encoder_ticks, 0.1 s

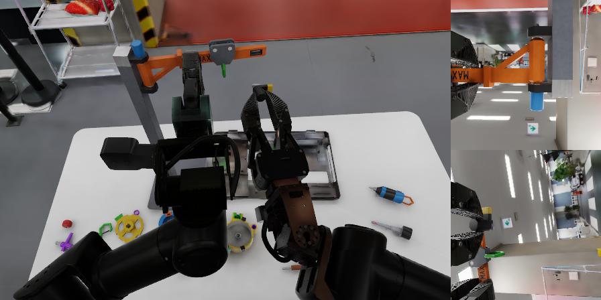R joints -38 -39 55 -131 135 -7 60, 537 -41 438, 97 16 20, -19 98 12, 18. L joints -47 17 -58 -116 72 -60 70, 583 75 485, 100 6 2, -2 -1 100, 20. Camera 144 -2 845, 56 5 -82, 1 -100 -5
1618,1610,2673,560,3584,1964,2730,18,1509,2244,1384,723,2868,1368,2844,20

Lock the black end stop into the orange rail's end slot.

1585,1605,2700,557,3646,1960,2750,0,1509,2244,1384,723,2868,1368,2844,0
